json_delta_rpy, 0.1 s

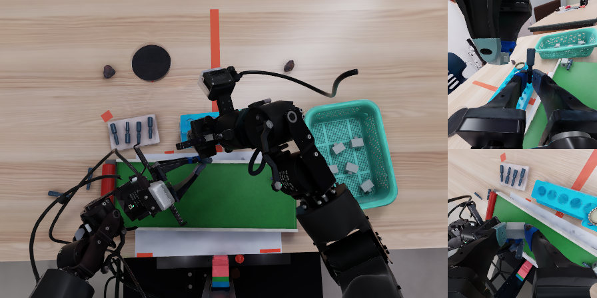R 298 33 167, 10 55 -83, 33 -80 -49, 23. L 255 37 132, 49 -87 -3, -83 -46 -31, 7. Camera 159 3 856, 16 -2 -99, -3 -100 1

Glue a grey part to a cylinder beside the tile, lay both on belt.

{"right": {"position": {"x": 0.0, "y": -0.6, "z": -0.1}, "rotation": {"roll": 0.0, "pitch": 0.1, "yaw": 0.2}, "grip": 0.14}, "left": {"grip": 0.00}}
